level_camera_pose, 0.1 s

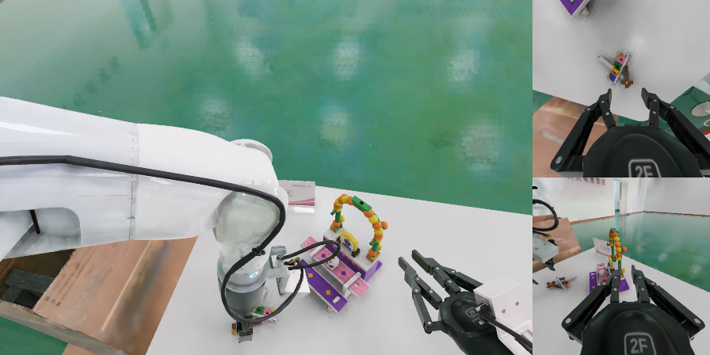R 188 537 239, -38 25 89, 92 0 39, 23. L -127 641 192, -19 98 2, 18 6 -98, 64. Camera 719, -9 76 64, 99 12 0
R547634310462525589592500539023 L468660298481598502518506402064

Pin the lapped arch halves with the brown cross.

R547634310462525589592500539024 L468660298481598502515505401065
